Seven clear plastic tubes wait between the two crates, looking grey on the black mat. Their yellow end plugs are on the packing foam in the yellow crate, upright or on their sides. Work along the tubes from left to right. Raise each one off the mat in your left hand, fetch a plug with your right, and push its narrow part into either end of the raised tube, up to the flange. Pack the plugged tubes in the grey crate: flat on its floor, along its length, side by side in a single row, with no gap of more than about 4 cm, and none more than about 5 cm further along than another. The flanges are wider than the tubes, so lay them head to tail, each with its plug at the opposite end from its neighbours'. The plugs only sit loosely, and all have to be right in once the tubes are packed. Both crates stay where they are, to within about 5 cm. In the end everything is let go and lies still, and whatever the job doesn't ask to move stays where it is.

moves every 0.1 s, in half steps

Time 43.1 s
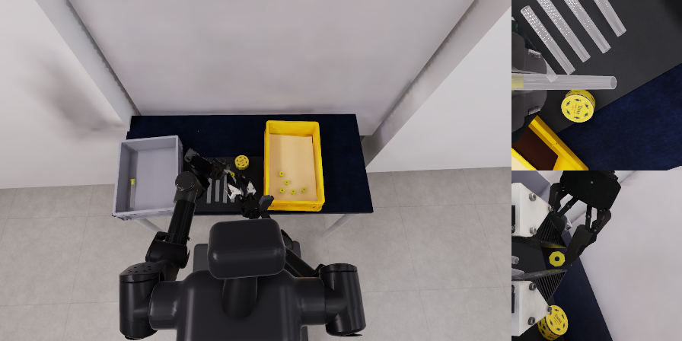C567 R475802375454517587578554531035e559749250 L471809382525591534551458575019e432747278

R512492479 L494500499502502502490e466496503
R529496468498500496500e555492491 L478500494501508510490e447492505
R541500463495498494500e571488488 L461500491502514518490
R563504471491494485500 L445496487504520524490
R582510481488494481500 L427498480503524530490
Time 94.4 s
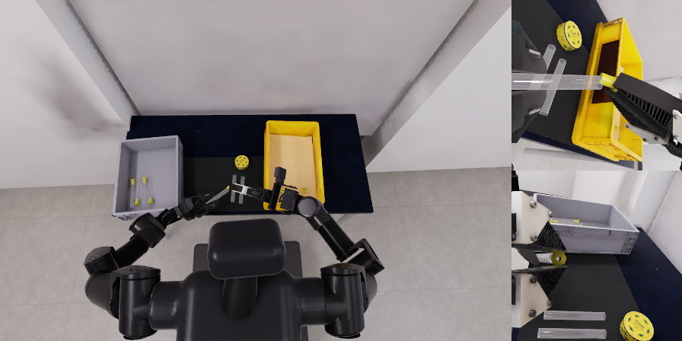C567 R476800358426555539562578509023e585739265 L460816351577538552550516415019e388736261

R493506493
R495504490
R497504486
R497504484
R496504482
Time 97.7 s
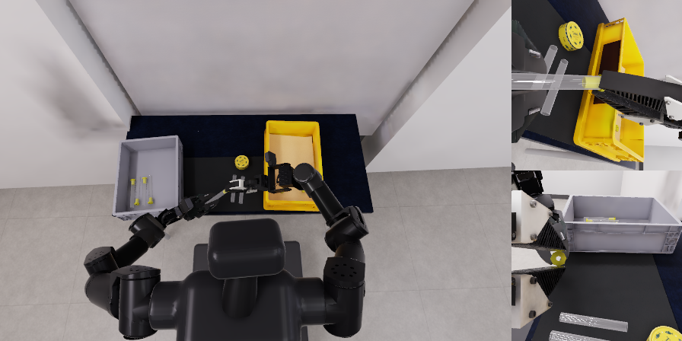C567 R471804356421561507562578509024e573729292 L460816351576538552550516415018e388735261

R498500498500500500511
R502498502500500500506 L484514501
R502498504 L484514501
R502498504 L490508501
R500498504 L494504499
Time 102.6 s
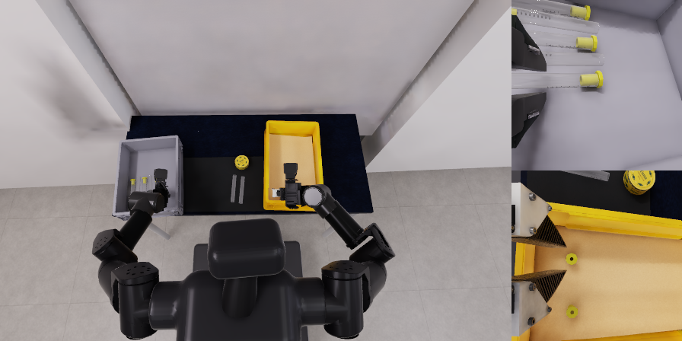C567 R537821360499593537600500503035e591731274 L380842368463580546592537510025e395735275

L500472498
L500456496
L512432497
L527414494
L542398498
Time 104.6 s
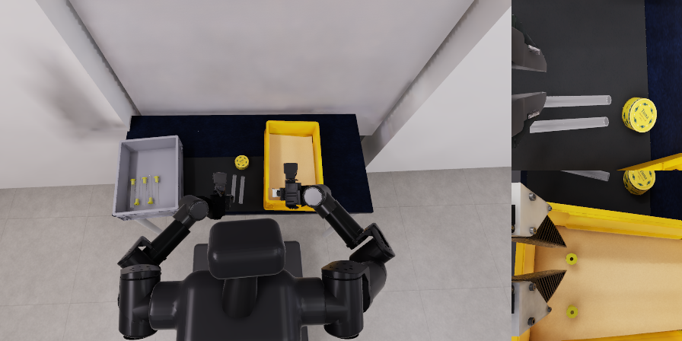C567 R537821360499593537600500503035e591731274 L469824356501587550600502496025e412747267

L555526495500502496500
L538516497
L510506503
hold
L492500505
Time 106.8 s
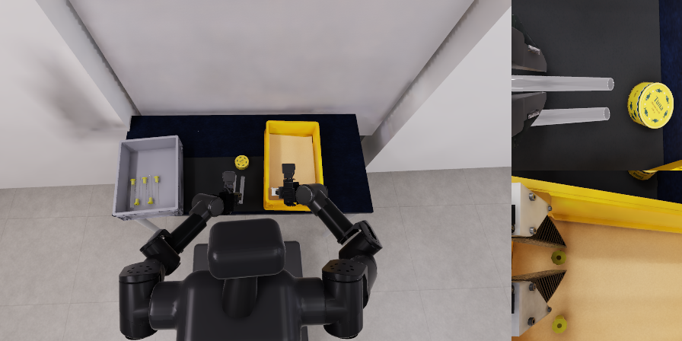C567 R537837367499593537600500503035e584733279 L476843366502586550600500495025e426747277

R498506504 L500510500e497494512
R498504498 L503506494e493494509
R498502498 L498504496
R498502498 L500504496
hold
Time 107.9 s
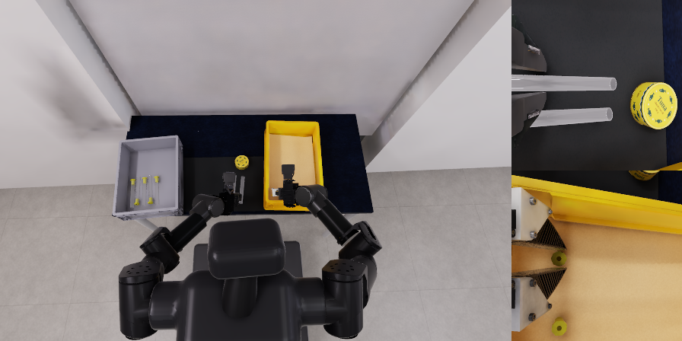C567 R537838367499593538600500504028e584733279 L476844366502586550600501495025e426746278

hold
hold
R500500500500500500481 L500500500500498500483
R500500500500500500481 L500500500500498500483
R500500500500500500485 L502500500500500500487
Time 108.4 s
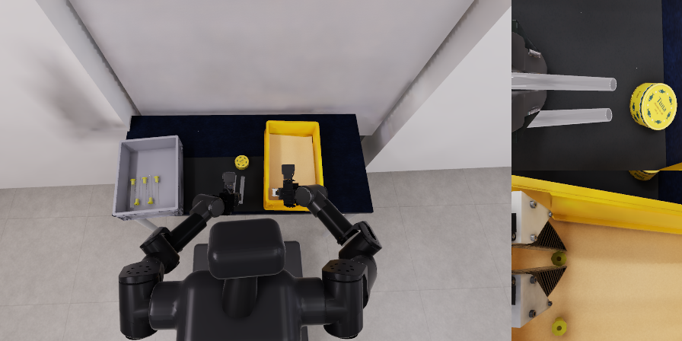C567 R537838367499593538600500504023e584733279 L476844366502586550600501496019e426746278

R500500500500500500487 L500500500500500500490
R500500500500500500487 L500500500500500500490
R500500500500500500487 L500500500500500500490
R500492498 L500492498
R500484496 L500484498
R501466494 L498472498498498498490
R501454492500500502490 L498462498498496496490
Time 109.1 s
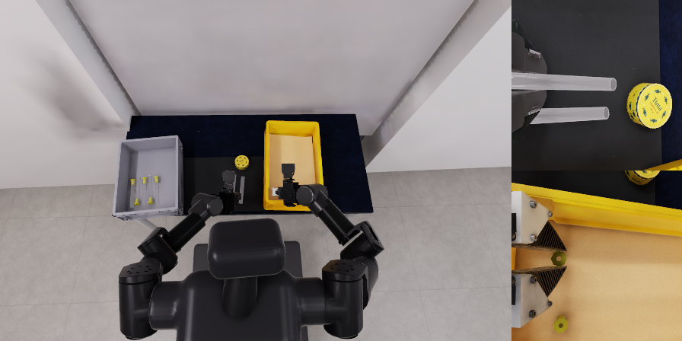C567 R536833366498593538600501504023e586732278 L476840365502587550600500497019e424746278

R495434492504498504490 L497452506497490492490
R493420489506498505490 L497448508495484488490
R481414488507498509490 L492448519493476483490
R475414490509498513490 L490454525492472479490
R461428491513496517490 L491456529492470477490e493492511
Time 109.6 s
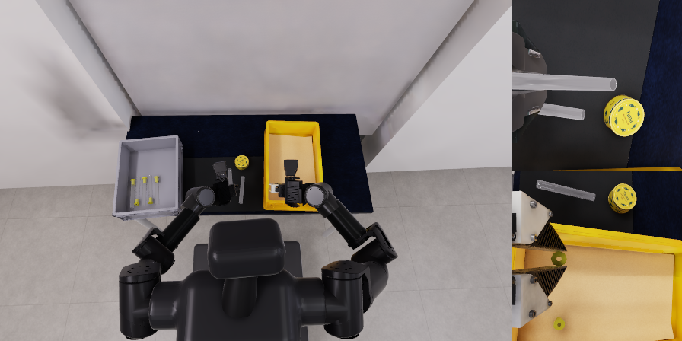C567 R530812365489589544599509506023e593730273 L475828369506589544597485517019e422746277

R450442494516496519490 L492458527490470477490e493492511
R432468492518494524490 L487458531492470479490
R422484491520492528490 L489460531492468477490
R415494489520492530490 L494468526490468477490
R413498486520494530490e485528442 L490474521490470477490
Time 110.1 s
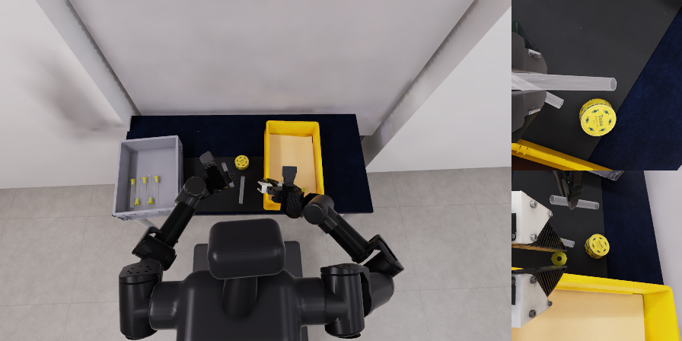C567 R513803367469575558595529514023e596732264 L473819375512591539586470542019e422745279

R411498484519494532490e479530444 L492476519490470477490
R407494482519494534490 L490476517490468479490
R417492483518494530490 L494476518490468477490e495496506
R421492483516494527490 L492476517490470477490e489494507
R432496494512494521490 L488478519491476485490
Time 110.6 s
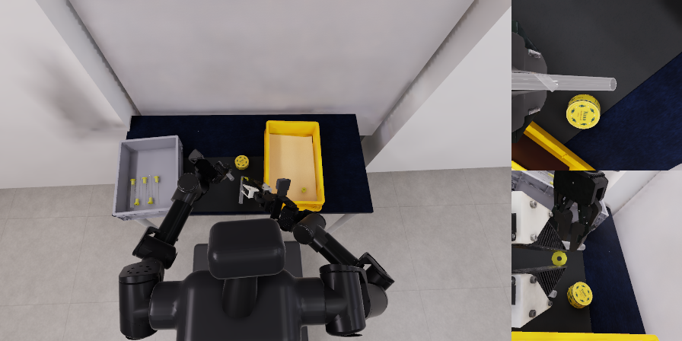C567 R490798366446549568582550529023e590738253 L471812380522591535561459568019e423745280

R442502503509496517490 L494478518493478485490
R459506514505500510490 L497484512495484488490
R468510517503500506490 L495490508497488492490e486494505
R479506516 L498498502498494496490e482494504
R487504513 L498498502
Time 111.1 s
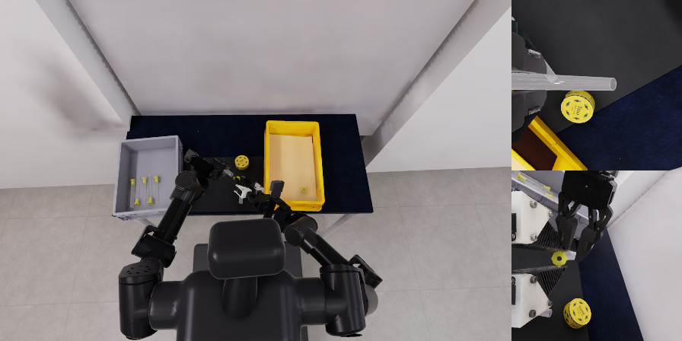C567 R482800368442543569578554532023e583742253 L471810382525591534550458576019e422744281

R491500509 L502496502
R495498506
R498498502
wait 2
R492496505
R485494509500502498490
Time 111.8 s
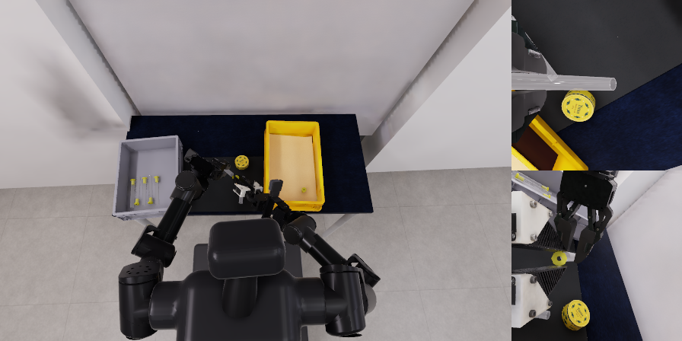C567 R481800370442543570578554531023e582742254 L471809382525590534550457576019e422744281

R485496509
R487500507
R493502509
R493502509
R493496509
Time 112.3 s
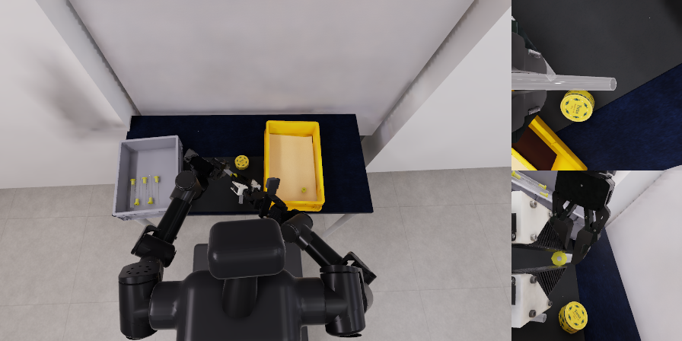C567 R479800371443543570578554531023e579743256 L470809382525590534550457576019e422744281

R497494510
R499496512 L504500498
R501496514 L504502496
R499498512504504500490 L506502497
R499498510508506503490 L508502495
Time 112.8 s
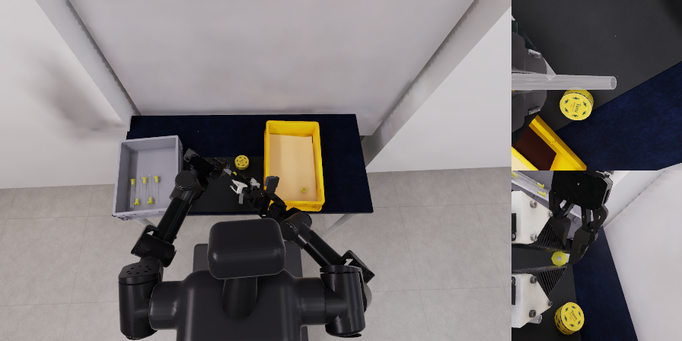C567 R478799373443542571579553531023e578744256 L471809383525590535549457575019e422744281

R496502504512508505490 L502502496
R498504502513510507490 L500504496
R496506500515514507490 L500504496
R496506498517514508490 L500504496
R496504498509510507490 L500504496
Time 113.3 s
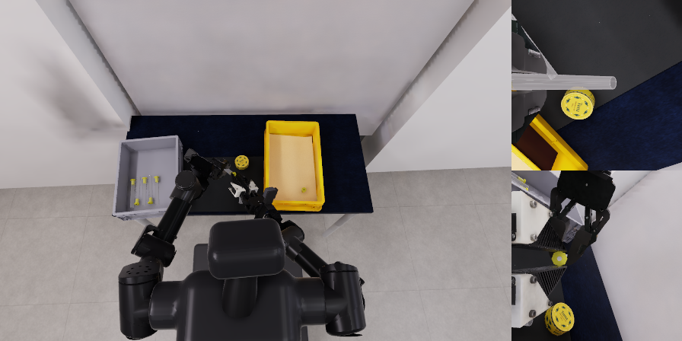C567 R477801373449529581579553531023e571747250 L471809382525590535550457575019e422744281

R498504500 L498504496
hold
R500496502
R500494502
R502494502
R500496502
R500496502
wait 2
R498502500508504503490
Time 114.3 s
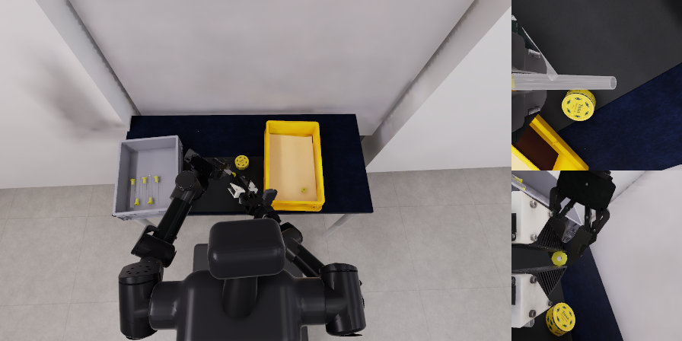C567 R477801373449528581579554530023e569747249 L471809382526590534550457575019e422744281

R496506500516510505490
R492510499513510507490 L498504498
R490512503509508507490
R487512507504506502490e474502522
R487514511e489500529
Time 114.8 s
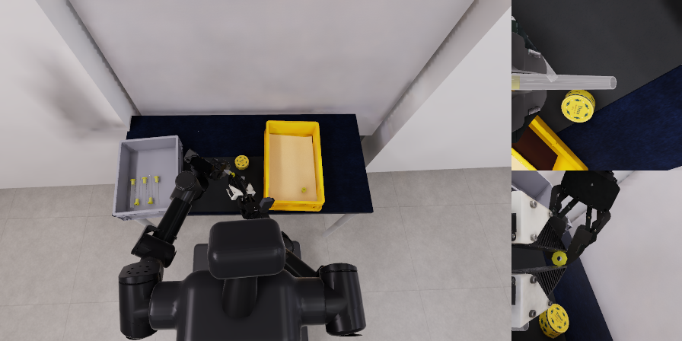C567 R476803374455517588579554530023e559749249 L471810382525591534550458576019e422744281

R491506509 L502496502
R497502506 L504496502
L504496500
L506496501
L506498501
L504498500
L504498498
L504500498
L504500498
L504500498
L504500498
L504500498
L504500498
R500504500500500500514 L504500498
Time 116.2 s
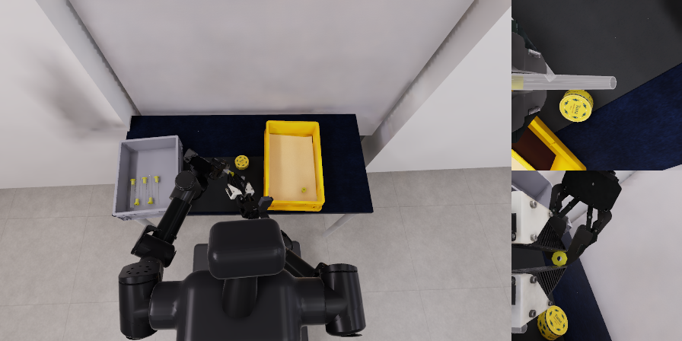C567 R475803375454517587579553531023e559749251 L470809382525590535550457576019e422744281

R500504500500500500514 L504500498
R500504500500500500512 L504500498
R500504498500498500506
R500504498 L496498504
L496498504
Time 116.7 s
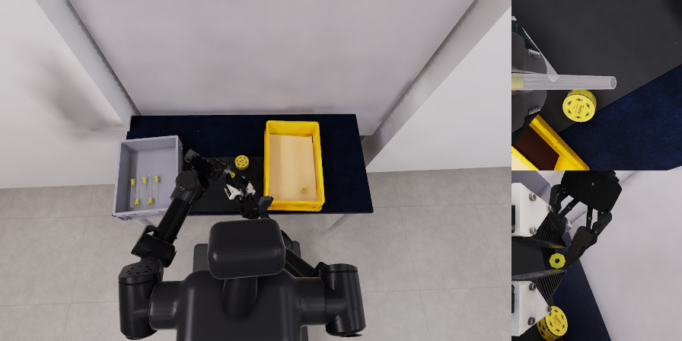C567 R475803375454517587578554531035e559749251 L471809382526590534550457575019e422744281

L496498502
L498498502
R502502498
R502500498
R507496489 L496502500500500502490
R512494479 L492502499500502502490
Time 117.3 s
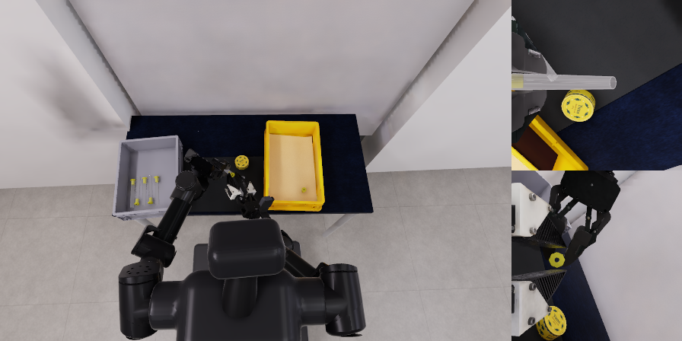C567 R476802375454516587578554531035e561749251 L471809382525591534550458575019e421744281

R529498466496502498500e552492484 L476500496501508508490e469488505
R544500458492502495500e568488480 L463500491503512514490e457486504
R568502462487504491500 L441496489506520523490
R589512466481506486500 L431496482506526529490
R601516475473508484500 L411498482505528535490
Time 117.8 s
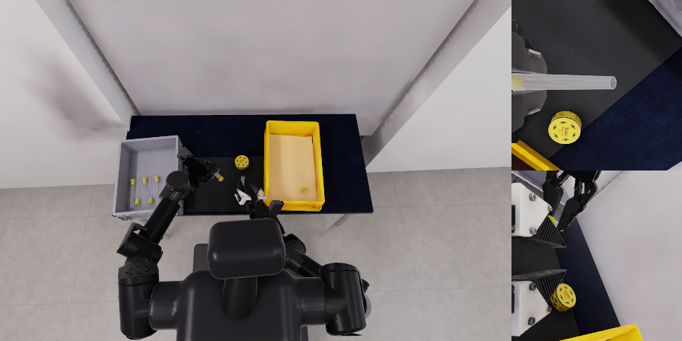C567 R488802367458527587582552523035e576746246 L458810379515593534566465567019e412741280

R610524483468510479500 L409496480505530535490
R603514491468510479500 L405496480505532535490
R595512494468512479500 L405498480505532535490
R588506500470510479500 L401498479505530535490
R582502503470510479500 L397498479505530535490
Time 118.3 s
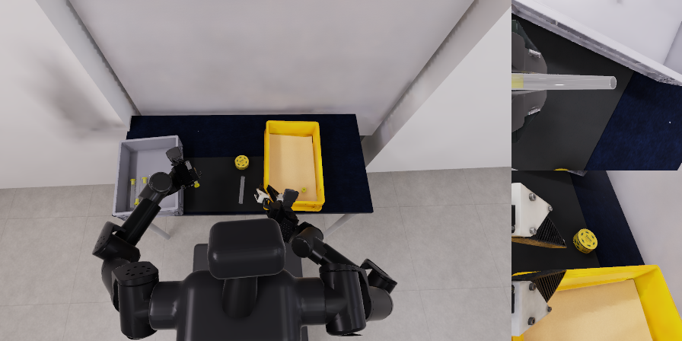C567 R513810363475561576592540498035e593737249 L432810373494593536589488544019e396734278

R584502507470512479500e519484534 L391500479505532535490
R580500509471510481500e511488535 L389500478505532535490e448472469
R580504509475510484500 L387506478505528533490e455474468
R582508509477510484500 L392516475504526528490
R586514507479508484500 L404538476502520524490
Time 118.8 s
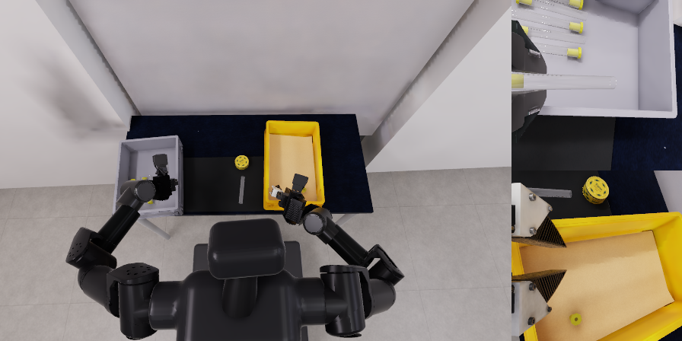C567 R534814362494582557596521480035e596733257 L402810369477586546597515519019e382726271

R588514508481508486500 L422558479500516520490
R590516506481508486500 L445584483499510512490
R590516506481508486500 L459598486497504506490
R580512507483508488500 L479600488
R570510508487506489500 L487592491
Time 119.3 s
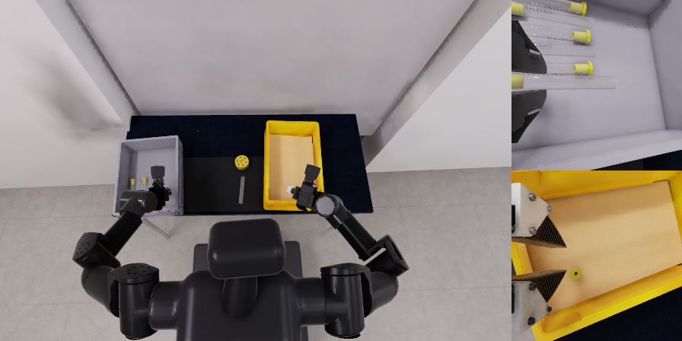C567 R556820361508591540596504471035e599729265 L388832366473583548596525511019e385729270

R547506508491504493500 L493570493
R532504505494504495500 L496550496
R516500503 L498528502
R506500501 L502518502
L502508502500500500514
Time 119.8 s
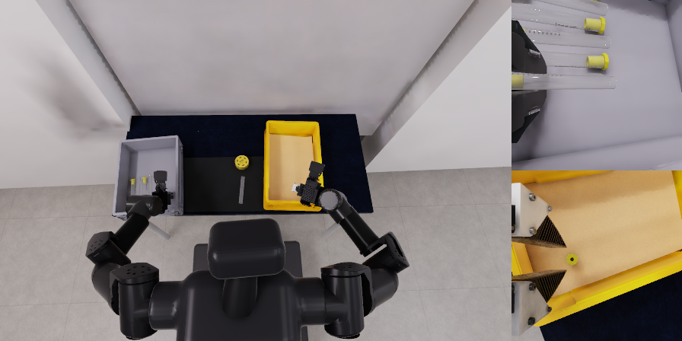C567 R562821362511593536595501469035e599728268 L388842366473584548596525512019e391733272

L504502502500500500507
hold
hold
hold
hold
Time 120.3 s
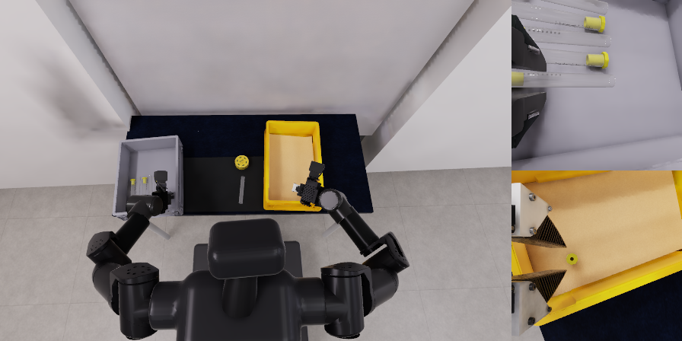C567 R562821362511593536595501469035e599728267 L388842366473584548596525512025e391733272

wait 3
L500496500
L500492500
L502476498
L502462496
L506438495
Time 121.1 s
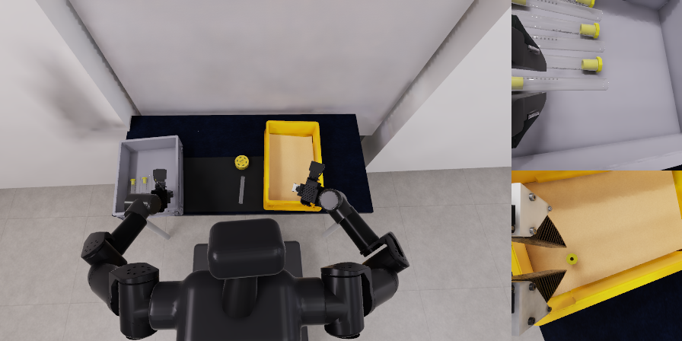C567 R562821362511593536595501469035e599728268 L388836365472583547596525512025e388731271

L515422491
L525406494
L535400491500504496500
L555414491501506492500
L569430492503508490500
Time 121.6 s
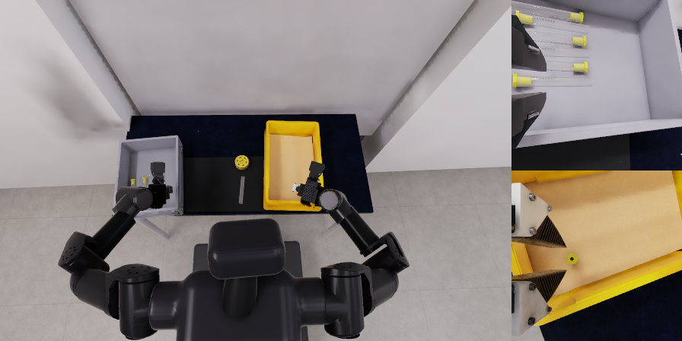C567 R562821362511593536595501469035e599728268 L396814363476584548597522510025e379724267

L597462488501512488500
L607480487499512486500e516522495
L625500489499512484500e530538501
L625510491499510484500
L623520491499508488500
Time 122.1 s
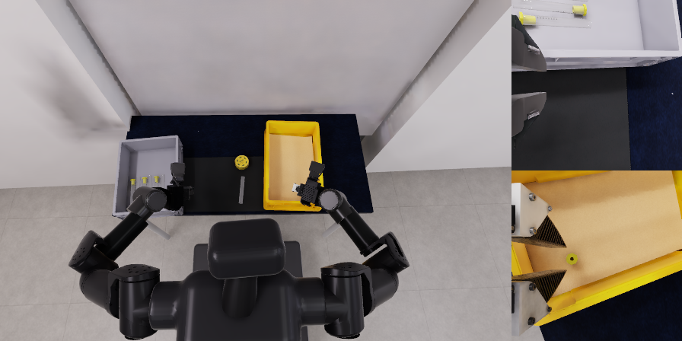C567 R562821362511593536595501469035e599728268 L425811361490586550599510501025e385730267

L621526494501506492500
L623530497501506494500
L619532496499504494500
L619532498499504494500
L618532500501504494500
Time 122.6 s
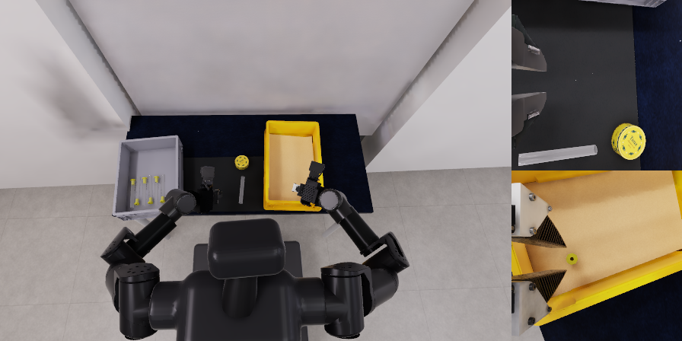C567 R562821362511593536595501469035e599728268 L457819361498586550600505497025e402740272

L617532498501504494500e585536511
L615532496e587532512
L601532493496502496500
L585528495498504496500
L554518503
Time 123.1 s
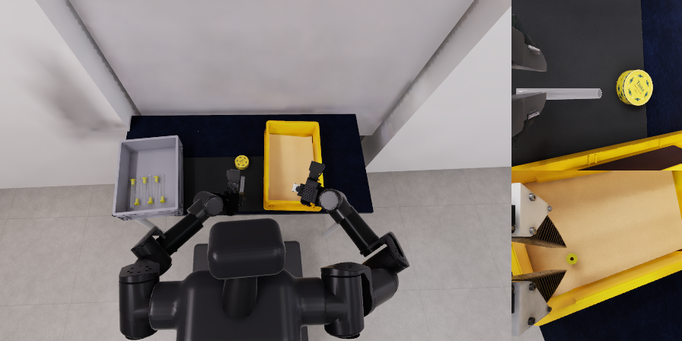C567 R562821362511593536595501469035e599728268 L483826360502586550600501494025e420746276

L538512499
L516506501
L504502500
hold
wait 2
R499510506 L499510506
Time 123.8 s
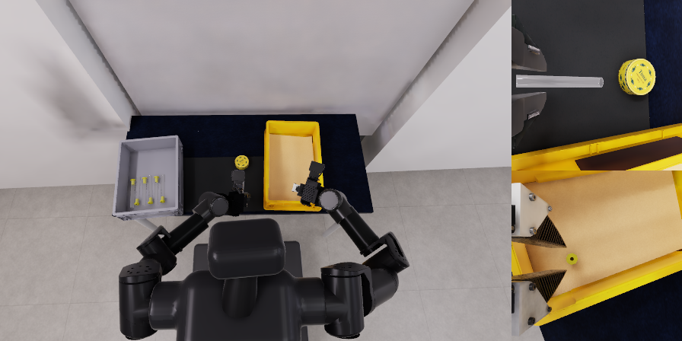C567 R563821362511593536595500469035e599728268 L487827361503586550600501494025e424747277

R501518512 L499520512
R502534520 L500536522
R502546528 L501548530
R502550524 L497552530
R500546522 L496550526
